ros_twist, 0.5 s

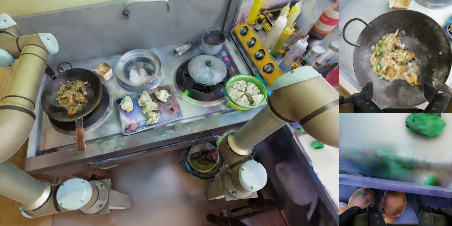R 281 -828 107, 0 -1 -100, -22 97 -1, 54. L 577 549 291, 0 -1 -100, -64 -77 0, 87. Camera -105 -26 1051, 47 -3 -88, -9 -100 -2

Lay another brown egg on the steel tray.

right_twist: {linear: {x: 0.001, y: -0.002, z: -0.002}, angular: {x: -0.01, y: 0.00, z: 0.00}}
right_gripper: {position: 0.001}
left_twist: {linear: {x: 0.000, y: 0.000, z: 0.000}, angular: {x: 0.00, y: 0.00, z: 0.00}}
left_gripper: {position: 0.087}
